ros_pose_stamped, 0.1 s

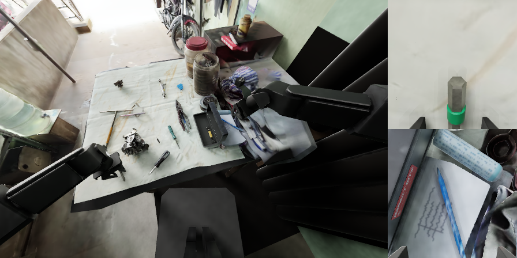R 558 -173 152, 35 24 -91, 57 -82 0, 56. L 328 359 13, -16 -12 -98, 59 -81 0, 35. Base. Camera 220 25 580, 50 0 -87, -1 -100 -1
right_pose: {position: {x: 0.5579, y: -0.1726, z: 0.1520}, orientation: {x: -0.932, y: -0.292, z: -0.207, w: 0.065}}
right_gripper: {position: 0.0563}
left_pose: {position: {x: 0.3276, y: 0.3585, z: 0.0132}, orientation: {x: 0.946, y: 0.307, z: -0.098, w: 0.033}}
left_gripper: {position: 0.0351}
base: {forward: 0.0000, left: 0.0000, turn_left: 0.000}

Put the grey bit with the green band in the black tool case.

right_pose: {position: {x: 0.5579, y: -0.1725, z: 0.1520}, orientation: {x: -0.931, y: -0.292, z: -0.207, w: 0.065}}
right_gripper: {position: 0.0578}
left_gripper: {position: 0.0000}
